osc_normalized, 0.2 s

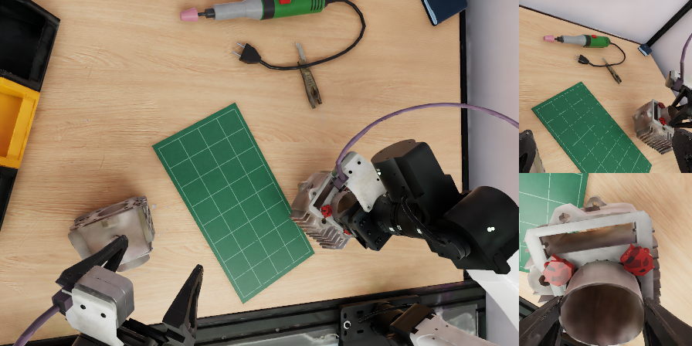R 246 -154 149, -1 1 -100, 67 -74 -1, 54. L 212 171 266, 75 -55 -37, -32 -78 54, 93. Camera 306 207 714, 0 -33 -94, -2 -94 33

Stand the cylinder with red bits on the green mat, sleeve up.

[-0.050, 0.094, 0.000, -0.006, 0.001, -0.223, 0.05, 0.000, 0.000, 0.000, 0.000, 0.000, 0.000, -1.00]
